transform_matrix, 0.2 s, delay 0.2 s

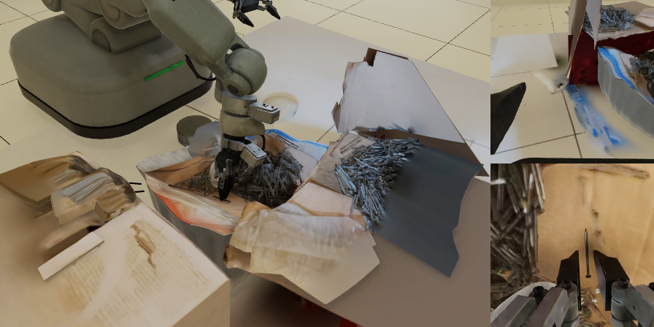R 565 -273 193, 8 -34 -94, 16 -92 35, 14. L 298 197 395, 95 -18 -26, -18 -98 2, 101. Camera 1104 -808 927, -51 57 -64, 75 67 1
right matrix: 0.984 0.161 0.082 0.565 0.179 -0.923 -0.340 -0.273 0.020 0.349 -0.937 0.193; gripper: 0.014
left matrix: 0.257 -0.178 0.950 0.298 -0.026 -0.984 -0.177 0.197 0.966 0.021 -0.258 0.395; gripper: 0.101

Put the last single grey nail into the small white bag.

right matrix: 0.984 0.161 0.081 0.565 0.179 -0.923 -0.340 -0.274 0.020 0.349 -0.937 0.188; gripper: 0.000
